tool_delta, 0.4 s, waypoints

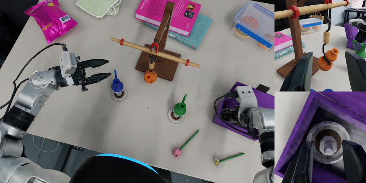R 315 657 180, -8 93 34, 100 8 2, 29. L -87 492 265, 97 -1 25, 25 1 -97, 34. Camera 693, 0 93 37, 100 0 0

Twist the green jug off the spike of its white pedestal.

R524481431501506498501 L500500500
